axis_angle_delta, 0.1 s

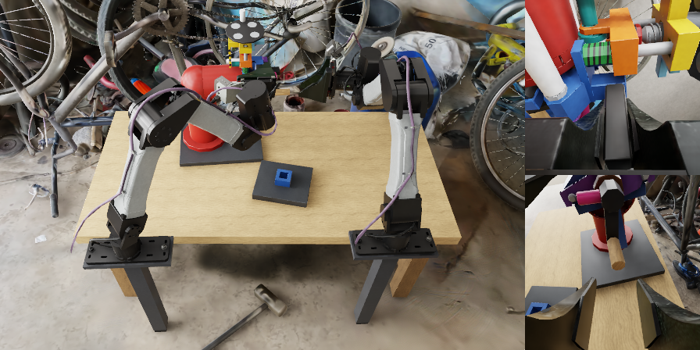R 449 -139 609, 14 99 1, 98 -14 -13, 45. L 412 -22 705, 98 13 12, -10 -11 99, 18. Camera -578 26 1402, 66 -3 -75, -4 -100 0

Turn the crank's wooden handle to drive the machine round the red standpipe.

right position: 0.1 1.2 -0.4; rotation: 0.05 0.94 -0.33 2.5; gripper: 4.5
left position: 0.4 0.6 -1.2; rotation: 0.20 0.43 0.88 3.4; gripper: 0.0
